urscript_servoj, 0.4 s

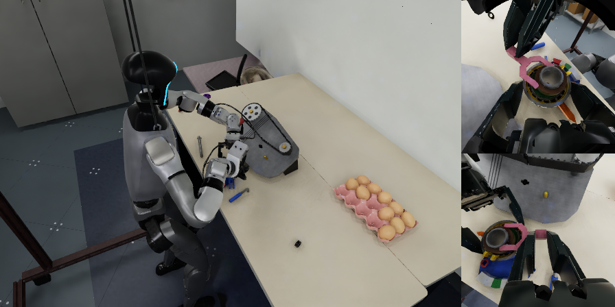R joints -26 -60 23 -42 82 44 -39, 277 -90 73, 72 37 -59, 48 -87 4, 16. L joints -76 35 -79 28 -45 -9 -62, 254 -27 43, -35 -75 -56, -91 42 1, 72. Camera -68 -805 863, 28 68 -67, 93 -38 0
servoj([-0.4606, -1.0486, 0.4055, -0.7285, 1.4372, 0.7597, -0.6860]) # right
rq_move(204) # right
servoj([-1.3252, 0.6154, -1.3744, 0.4956, -0.7782, -0.1576, -1.0838]) # left
rq_move(31) # left

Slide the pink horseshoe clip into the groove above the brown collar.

servoj([-0.4865, -1.0066, 0.4407, -0.7574, 1.4794, 0.7862, -0.7709]) # right
rq_move(255) # right
servoj([-1.3235, 0.6154, -1.3758, 0.4956, -0.7798, -0.1534, -1.0839]) # left
rq_move(156) # left
